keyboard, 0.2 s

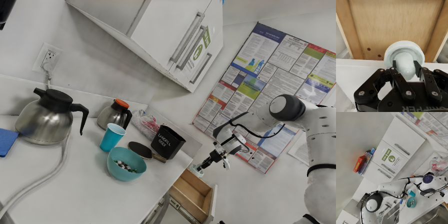R 468 353 1019, -26 96 14, -38 4 -92, 44. Camera 415, 8 14 99, 85 -53 0

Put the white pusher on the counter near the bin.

> d1 x40
